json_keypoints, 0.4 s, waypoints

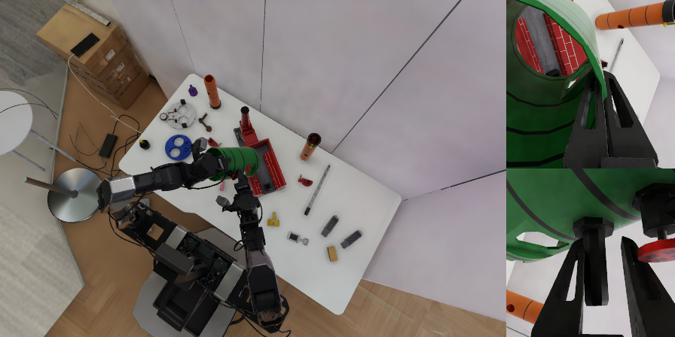R 362 17 277, 68 65 -33, 15 32 94, 27. L 373 78 321, 73 -23 -64, 40 -61 68, 4. Camera 165 -159 1323, 22 14 -97, 53 -85 0
{"right": {"points": [280.3, -61.4, 316.7, 358.5, 9.8, 255.5, 365.4, 24.6, 299.1]}, "left": {"points": [285.5, 105.6, 397.6, 378.4, 70.3, 329.3, 368.6, 85.1, 312.7]}}

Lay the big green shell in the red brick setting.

{"right": {"points": [278.6, -62.9, 319.5, 356.2, 7.6, 256.5, 363.6, 23.0, 300.6]}, "left": {"points": [284.8, 105.2, 400.3, 377.4, 70.8, 331.5, 369.5, 83.0, 317.7]}}
